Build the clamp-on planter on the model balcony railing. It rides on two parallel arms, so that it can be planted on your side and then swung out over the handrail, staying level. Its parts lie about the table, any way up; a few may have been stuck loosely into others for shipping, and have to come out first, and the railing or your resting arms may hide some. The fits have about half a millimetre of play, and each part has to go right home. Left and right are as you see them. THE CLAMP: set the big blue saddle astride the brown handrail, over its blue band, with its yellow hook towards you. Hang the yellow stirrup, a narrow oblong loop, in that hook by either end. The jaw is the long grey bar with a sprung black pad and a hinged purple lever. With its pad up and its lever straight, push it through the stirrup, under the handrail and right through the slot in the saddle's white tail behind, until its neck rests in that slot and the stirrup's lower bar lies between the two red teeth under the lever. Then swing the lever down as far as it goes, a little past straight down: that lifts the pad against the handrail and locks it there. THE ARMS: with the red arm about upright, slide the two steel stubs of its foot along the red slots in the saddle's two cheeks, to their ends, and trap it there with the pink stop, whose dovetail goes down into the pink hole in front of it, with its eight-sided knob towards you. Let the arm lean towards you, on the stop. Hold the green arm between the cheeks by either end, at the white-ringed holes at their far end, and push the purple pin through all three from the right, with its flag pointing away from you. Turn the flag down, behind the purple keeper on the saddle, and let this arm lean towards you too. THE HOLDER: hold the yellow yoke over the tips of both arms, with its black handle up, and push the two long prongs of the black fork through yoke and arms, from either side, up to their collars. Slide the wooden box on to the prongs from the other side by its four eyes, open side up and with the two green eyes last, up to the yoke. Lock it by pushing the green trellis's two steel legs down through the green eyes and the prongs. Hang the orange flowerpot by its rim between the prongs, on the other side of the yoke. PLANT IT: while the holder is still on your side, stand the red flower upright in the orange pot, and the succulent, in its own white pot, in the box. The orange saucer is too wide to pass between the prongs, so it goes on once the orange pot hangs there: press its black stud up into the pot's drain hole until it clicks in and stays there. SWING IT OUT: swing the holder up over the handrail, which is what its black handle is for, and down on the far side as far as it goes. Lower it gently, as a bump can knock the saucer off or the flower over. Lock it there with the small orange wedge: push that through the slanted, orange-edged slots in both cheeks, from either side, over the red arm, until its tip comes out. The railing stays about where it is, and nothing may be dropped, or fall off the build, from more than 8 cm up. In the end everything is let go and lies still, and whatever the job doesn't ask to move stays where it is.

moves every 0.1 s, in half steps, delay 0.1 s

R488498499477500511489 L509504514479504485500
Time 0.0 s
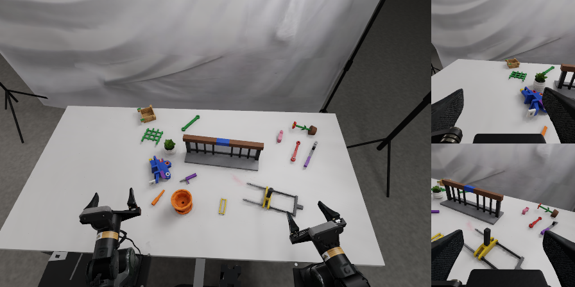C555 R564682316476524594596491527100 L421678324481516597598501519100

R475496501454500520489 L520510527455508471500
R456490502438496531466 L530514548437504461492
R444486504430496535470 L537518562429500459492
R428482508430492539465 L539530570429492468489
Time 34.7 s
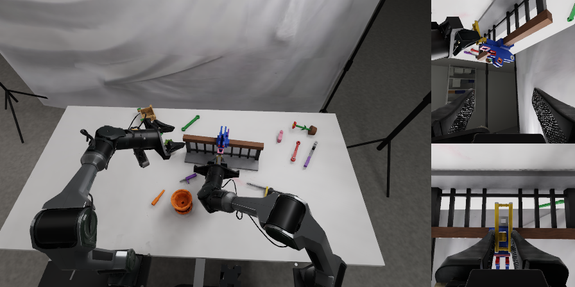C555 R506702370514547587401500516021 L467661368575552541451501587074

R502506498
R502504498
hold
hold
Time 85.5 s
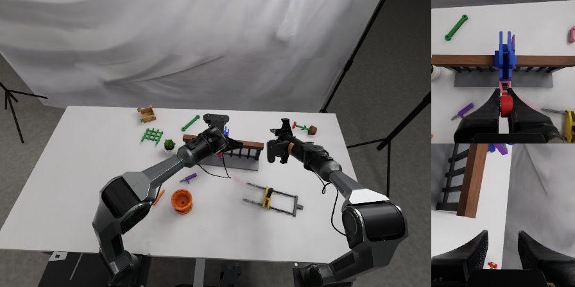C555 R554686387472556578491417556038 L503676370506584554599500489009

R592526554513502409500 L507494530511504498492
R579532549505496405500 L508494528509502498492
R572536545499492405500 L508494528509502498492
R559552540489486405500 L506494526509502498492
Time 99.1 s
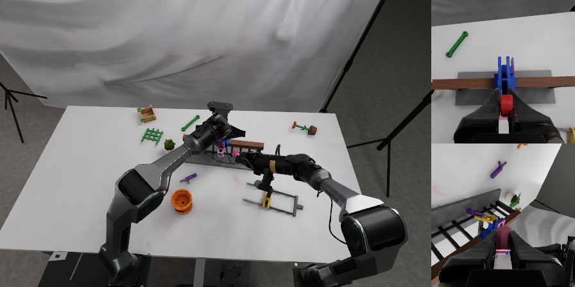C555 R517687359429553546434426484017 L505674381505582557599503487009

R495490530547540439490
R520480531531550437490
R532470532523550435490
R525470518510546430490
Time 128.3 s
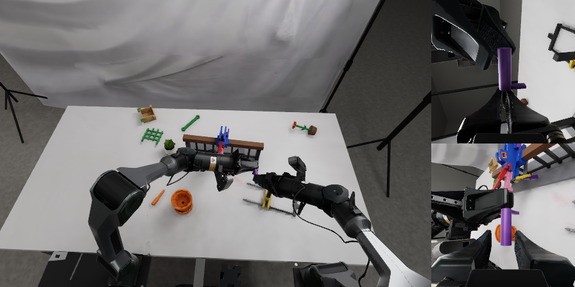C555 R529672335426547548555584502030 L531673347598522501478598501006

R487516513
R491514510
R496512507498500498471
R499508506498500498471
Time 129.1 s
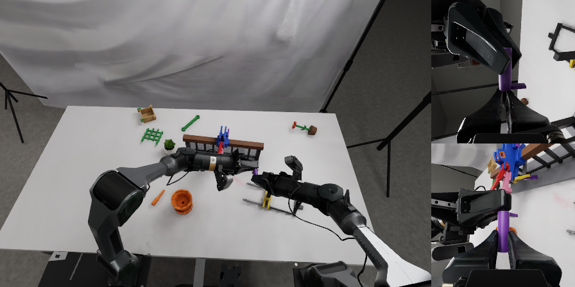C555 R527673337427548549555583501013 L531672347598522502478598501006

R498504502
R498504502
L503500497
L503500497
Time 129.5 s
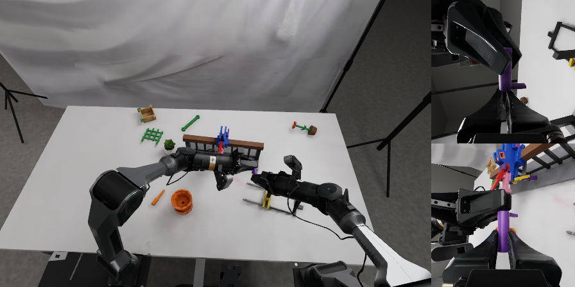C555 R527674337427548549556583501013 L531673347598522502478598501006

L503498495
L503498495
L503498495
L501498494
L501498496
L501498496
L500500498
L500500500
L500498500500500500514
L500498500500500500514
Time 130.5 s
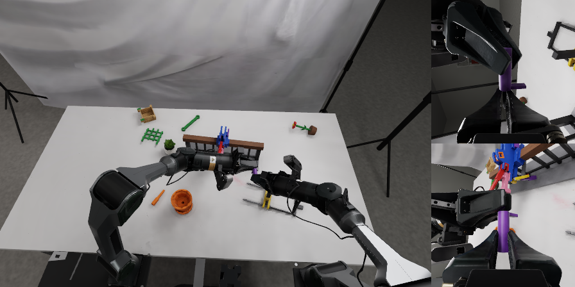C555 R527674338428549549556583500013 L531673347597522503478598500008

L500498500500500500510
R502496500
R502496500
R502496500
R502496500 L475496501
R502496500 L453492500
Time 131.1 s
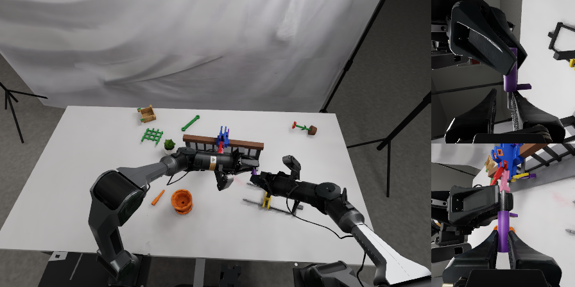C555 R526675337427550548556583500013 L531672347598522502478598501019

L426478510497494495500
R503498503 L411468523494488490500
R501494531518490484490 L403456566487466483500
R499492559532474466490 L402452605479448477500
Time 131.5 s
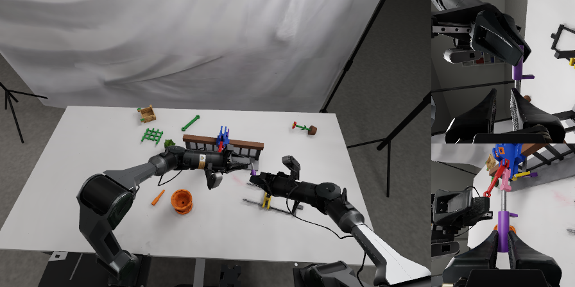C555 R526674337427549547557582502013 L522667347599517503483599499019

R496492583546462453490 L402456636473432473500
R496498591551456446490 L400462650472426471500
R499506594552452442490 L395478657471422475506
R501512597552450442490 L388490657468422478506
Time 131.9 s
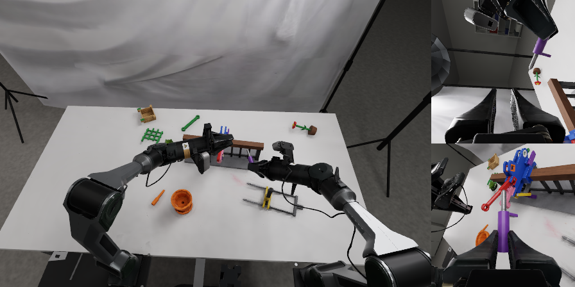C555 R525674349430556545571563532013 L509657365595503532502599485020

R503518597550448442490 L379504653464422479506
R503524597550448442490 L373512652464422479500
R507530596548446441490 L368524648462422479500
R509534596546446441490 L363538643458424478500
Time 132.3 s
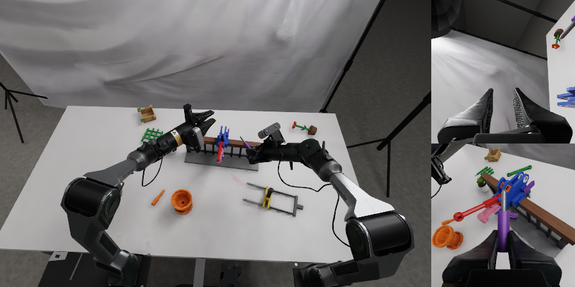C555 R525678365437564544572526565013 L494655386575499566524594474027

R511540597544444442490 L357558634453424479506
R513544595544444442490 L353570625450426478506
R518550594542444442490 L354590612443428479507
R521552595542444440490 L358604603441432478500
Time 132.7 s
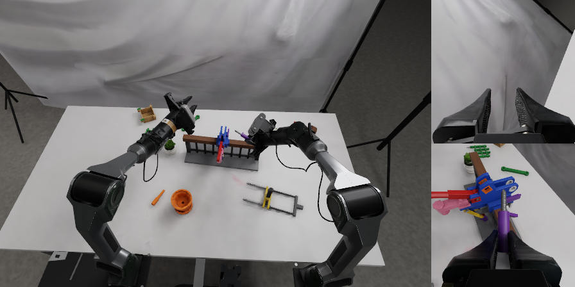C555 R527686381445572543549486586013 L475660406544509589548581468033

R516546582534452448490 L369622591435440479500
R511540568528460457490 L379636581431448480500
R486524542516476473490 L401652574429462480500
R462510522507488487490 L419664566429474480500
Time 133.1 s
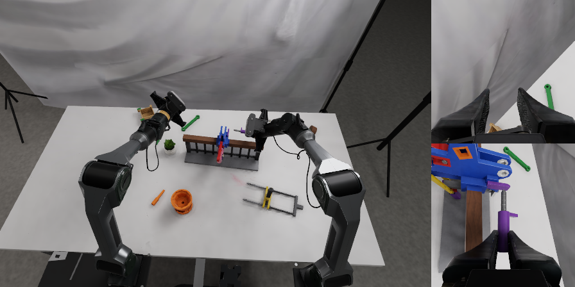C555 R531695394454577544518460590013 L458676422518534592569562463036

R465500509501496494490 L456674549430494476500
R475496501 L486678534433510470500
R490498500 L523660509441520462500
L543642489449522456500
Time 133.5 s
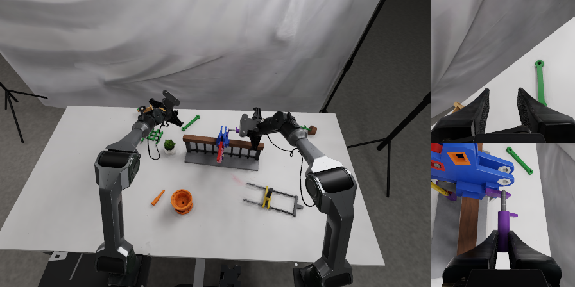C555 R526696396456578544513457590013 L453700431520562576579535450036

L550604479460520460500
L548574476469518464500
L525540481481512477500
L503520486490506490500
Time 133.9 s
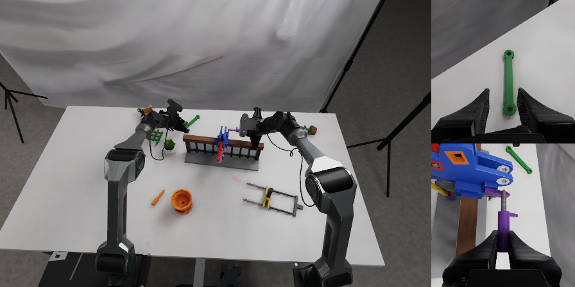C555 R526696396456578544514457589013 L462717429540569560579507439036

L490510491495504497500
L485510495
L483510494
L483510494
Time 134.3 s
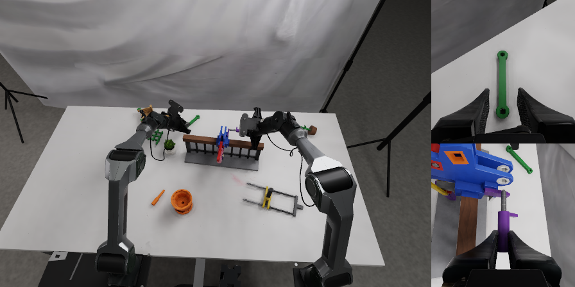C555 R526696396456579544514458590013 L464717429543569558578504438036

L487510493
L491508496
L497506497
hold
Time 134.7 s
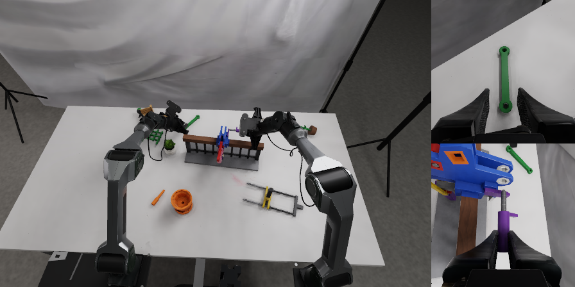C555 R526696396456579544514458590013 L461718428543570557578502437036

L504502499
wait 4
L511512507
L516522512
L521528515
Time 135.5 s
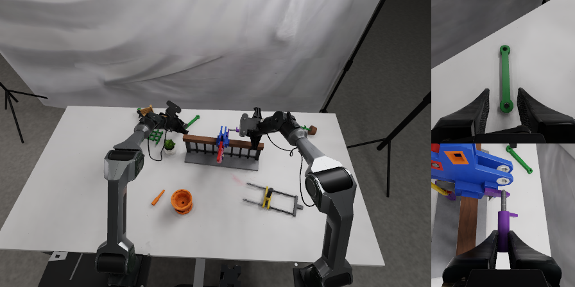C555 R526696396456579544514458590013 L462719429544570557578502437036

L520526513
L516522512
L510516510
L508512512
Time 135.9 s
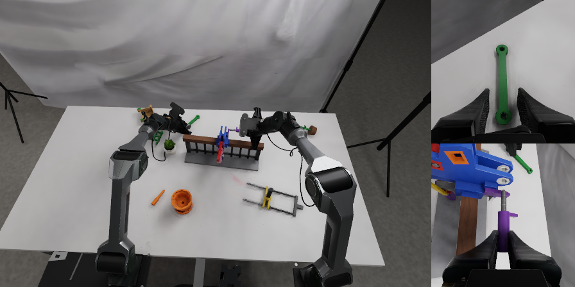C555 R526696396456579544514458590013 L465724431545570556577501437036

L508512512
L510512510
L510512509
L507508504500500502465
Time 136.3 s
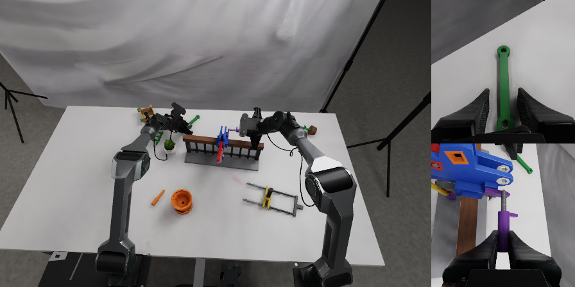C555 R526696396456579544514458590013 L466725433544570557578502437036

L504504501498500502465
L502500500498500500479
L502500498500500500490
L502500498500500500490
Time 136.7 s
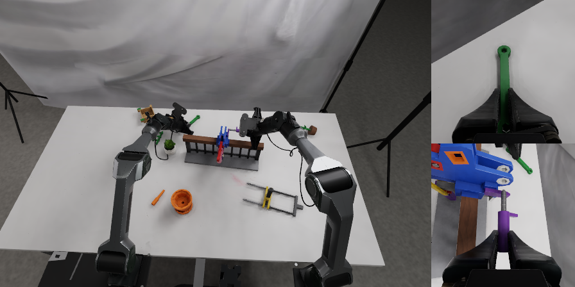C555 R526696396456579544514458590013 L466726433544570556578502437011

L500500500500500502490
hold
hold
hold
hold
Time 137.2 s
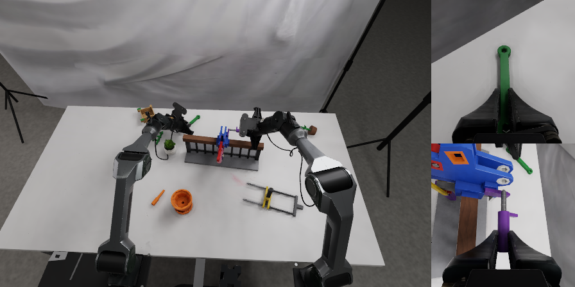C555 R526696396456579544514458590013 L466726433544570556578502437011

R532500520510510492490 L502474498500500498490
R564498541519520482490 L505446497498498498490
R598486563533528473490 L526424485483484478490
R622470577544534467490 L546408478470470460490
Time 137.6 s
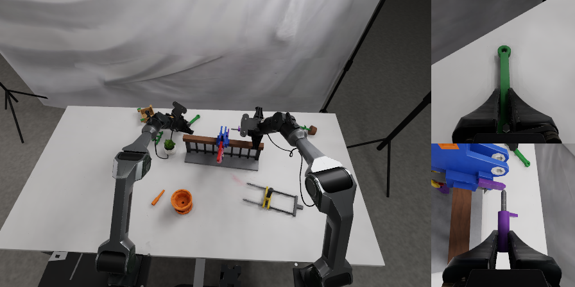C555 R531698399463579549515453587013 L467723433544571555579499438011

R627442582557530468490 L562402469459460448490
R621418583567526468490 L568402464453456444490
R592390574576510474490 L567404458449454445490
R565372564581496477490 L564406455446454447490
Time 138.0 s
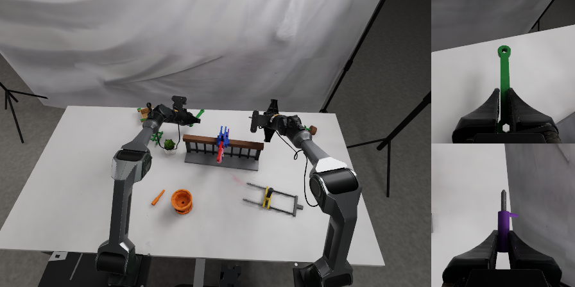C555 R550692413486566574515428568013 L477709428551570550585466461011

R524378538574480482490 L560408452444456448490
R500408516552476489490 L539438466462470467490
R471414500545464492490 L537438463460470466490
R441434470536444496490 L538430457457468466490
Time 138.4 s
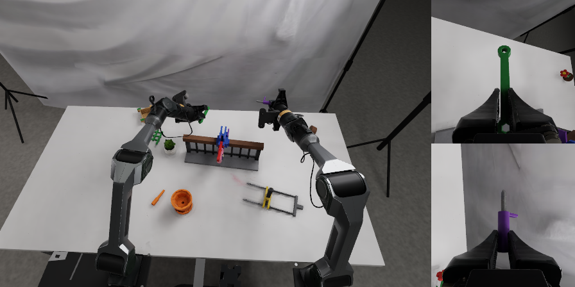C555 R555677421485538591502408539013 L486697421557570543579439494011

R415446442530426496490 L545422447445462461490
R403480410513420497490 L551416438439460460490
R404508390497418497490 L552416432436458459490
R425526389486430497490 L549414429435458463490
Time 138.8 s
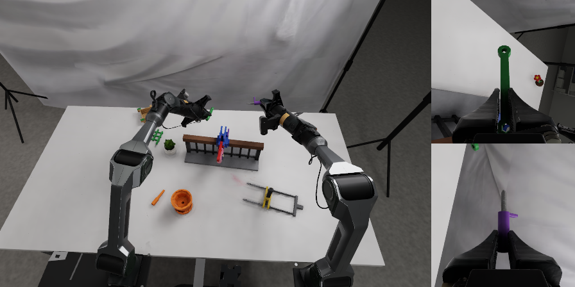C555 R541671413452527583487404524013 L494685413563570535563428530011

R444534393480442496490 L543416426432458464490
R467530412480458496490 L540418423430458466490
R479524430482470496490 L539422421429458468490
R491512457488482499490 L534428424432462472490
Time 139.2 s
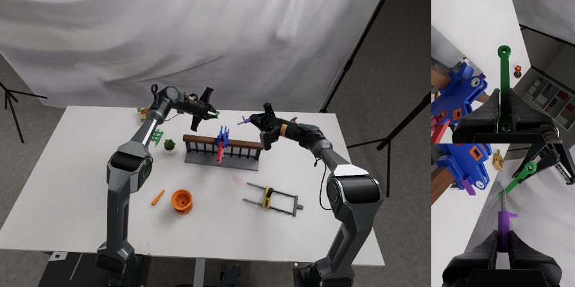C555 R532677397430536561477407527013 L501672402568568526537438569011

R499502475494492501490 L531436425436464475490
R503496486 L520476449458478484490
R504492491 L510512474477488491490
R504492493 L502522490493498496490
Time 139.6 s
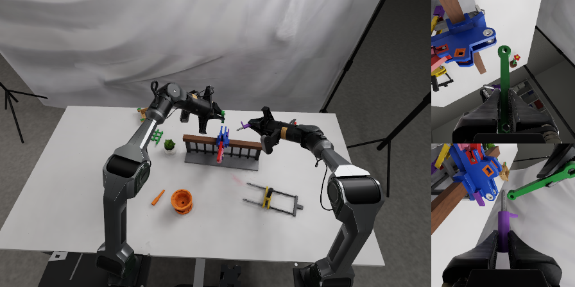C555 R531679394427538556474408529013 L506664392572568518516459590011

R504492493 L500516502
R503494495
R503496497 L501496504
L501496504
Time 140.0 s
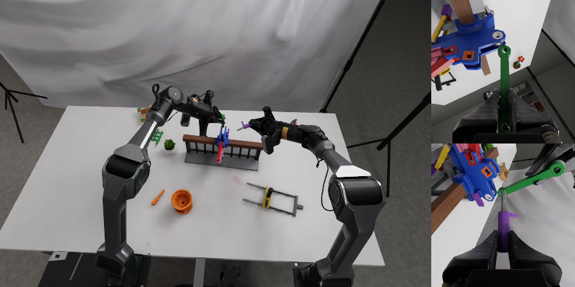C555 R531678393427538556475408529013 L506667391571568516516462591011

L501496504
L499496504
hold
hold
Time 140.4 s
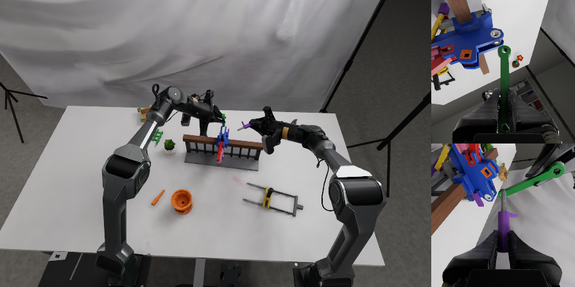C555 R531678393426538556475408529013 L506666391572567517516461591011

hold
hold
L497498497504500499490
L497498493509502498490
L497496493509502498490
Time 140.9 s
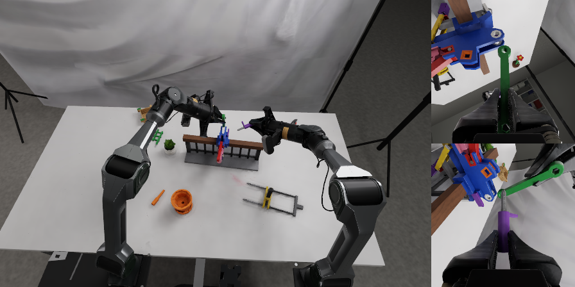C555 R531678393426538556475408529013 L506667391572567517516460590011

L499492496507500497490
L500492500
L500494500
L500494500
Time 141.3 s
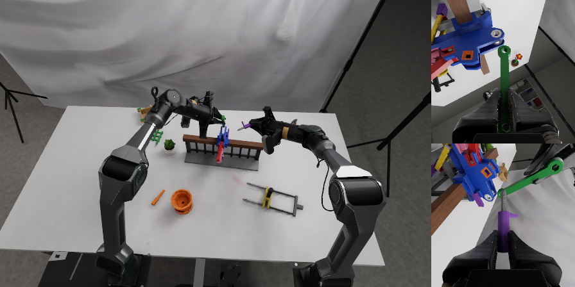C555 R531678393426538556475408529013 L506667390573566518515458589011

L498494500
L500494500
hold
hold
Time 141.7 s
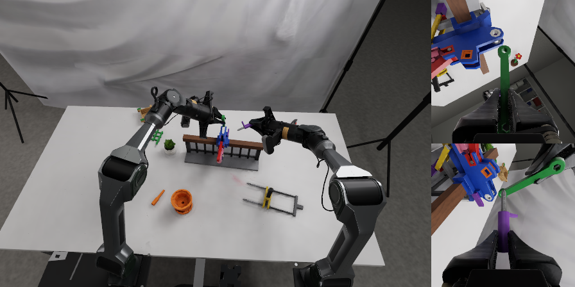C555 R531678393426538556475408529013 L506666390573565519515457589011

hold
L498504502500502502490
L496510501
L496512501
L496516501
L496520501
L500520500
L502518500
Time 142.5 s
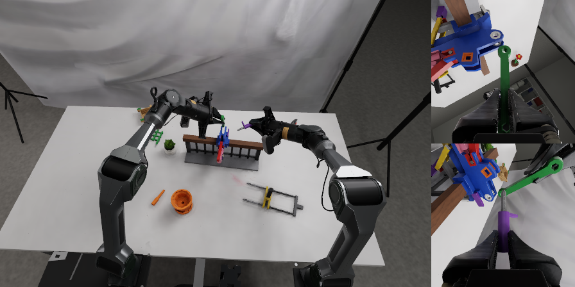C555 R531678393426538556475408529013 L505667391573566519516457589011

L504516501
L504516501
L504514501
L506514499
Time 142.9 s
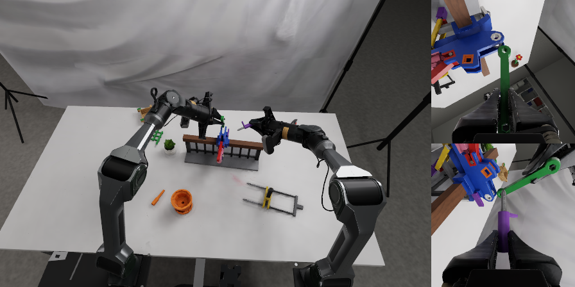C555 R531678393426538556475408529013 L505667391573565519516456589011

L508514500
L511516498
L509518498
L506522499
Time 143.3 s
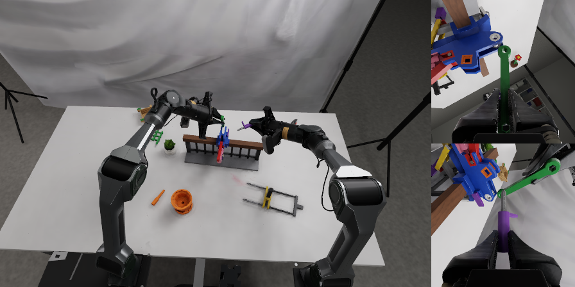C555 R531678393426538556475408529013 L505667391573565520516456588011

L502528498
L502532498
L502528498
L502528500
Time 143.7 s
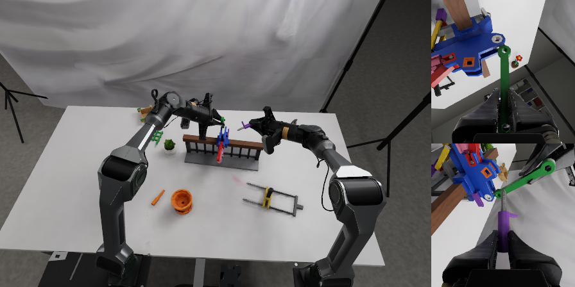C555 R531678393426538556475408529013 L506669391573565519516456588011

L502532500
L502534500
L500532500
L500528500
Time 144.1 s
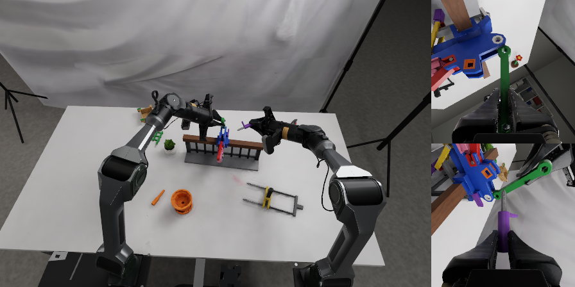C555 R531678393426538556475408529013 L506670391574565520515456588011

L500524500
L500524500
L500524502
L500522502
L500518500
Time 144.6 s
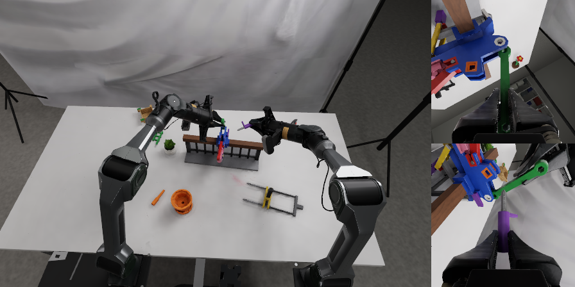C555 R531678393426538556475408529013 L506672391574565519516456589011

L500512500
L500506500
hold
hold
